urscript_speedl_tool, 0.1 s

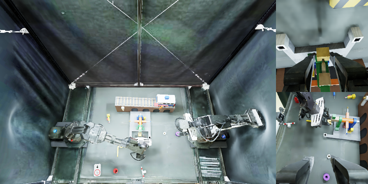R 243 943 200, -59 81 -6, -11 -1 99, 30. L 16 1177 214, -4 87 50, -100 -6 1, 24. Camera 1228, 0 90 44, 100 0 0

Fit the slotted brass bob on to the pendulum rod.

speedl(in_tool([0.000, 0.000, 0.000, 0.00, 0.00, 0.00]), a=5) # right
rq_move(129) # right
speedl(in_tool([0.002, 0.000, 0.004, 0.00, 0.00, 0.00]), a=5) # left
rq_move(212) # left
